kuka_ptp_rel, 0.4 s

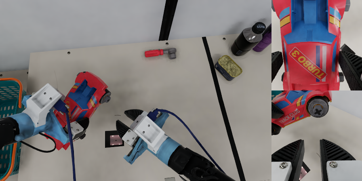R joints 44 71 -34 -4 -6 3, 278 -18 167, 63 62 -46, 70 -72 -1, 26. L joints -14 78 -63 -26 53 46, 322 134 177, 38 -43 -82, -73 -68 1, 94. Camera 169 -44 723, 33 -3 -94, -11 -99 -1

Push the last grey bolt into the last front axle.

R: PTP_REL {A1 0.65, A2 -0.38, A3 3.71, A4 1.05, A5 -6.23, A6 -0.49}
R: GRIP(29.9)
L: PTP_REL {A1 -4.17, A2 5.43, A3 -9.37, A4 2.77, A5 1.65, A6 -5.70}
L: GRIP(53.2)
